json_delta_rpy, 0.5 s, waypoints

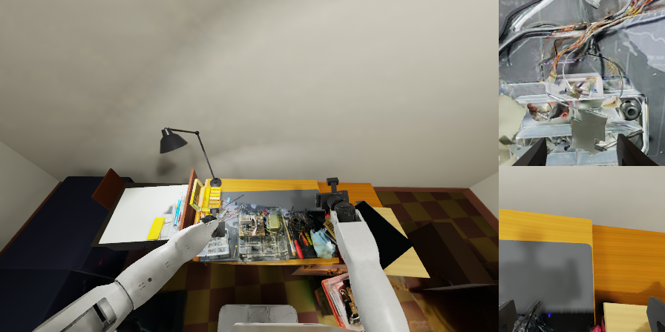R 590 -314 229, 77 -13 -63, 0 -98 19, 89. L 468 225 55, 21 1 -98, 6 -100 0, 47. Base. Camera 159 60 966, 63 0 -77, 1 -100 0

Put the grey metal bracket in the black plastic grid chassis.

{"left": {"position": {"x": 3.2, "y": 5.0, "z": -2.9}, "rotation": {"roll": 0.4, "pitch": -0.1, "yaw": 0.3}, "grip": 0.53}, "base": {"forward": 0.0, "left": 0.1, "turn_left": -0.1}}
